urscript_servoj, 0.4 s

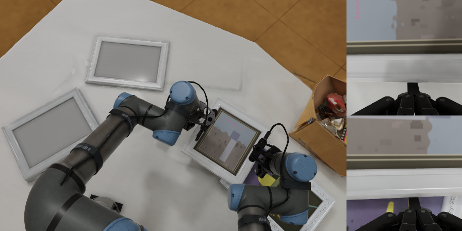R joints -78 -73 -140 -45 95 -61, 371 -289 116, 18 12 -98, 94 -31 14, 0. L joints -100 -96 -119 -49 78 98, 457 -16 114, 7 -21 -97, -94 31 -14, 1. Camera 125 -14 1148, 30 9 -95, 28 -96 0
servoj([-1.3691, -1.2752, -2.4504, -0.7814, 1.6526, -1.0715]) # right
rq_move(254) # right
servoj([-1.7376, -1.6815, -2.0707, -0.8512, 1.3692, 1.7057]) # left
rq_move(253) # left

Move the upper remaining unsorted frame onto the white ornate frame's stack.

servoj([-1.4305, -1.2357, -2.4738, -0.7973, 1.6700, -1.1112]) # right
servoj([-1.8016, -1.6927, -2.0571, -0.8456, 1.3754, 1.6660]) # left
rq_move(254) # left
